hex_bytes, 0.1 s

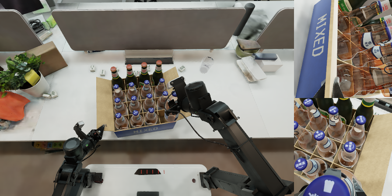R 116 589 318, -37 72 59, 85 1 53, 42. L -224 742 242, 40 37 84, 56 -82 9, 4. Camera 896, 0 87 48, 100 0 0

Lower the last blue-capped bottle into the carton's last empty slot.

7EA7EE81B800800800FFF800800800800800800FFF
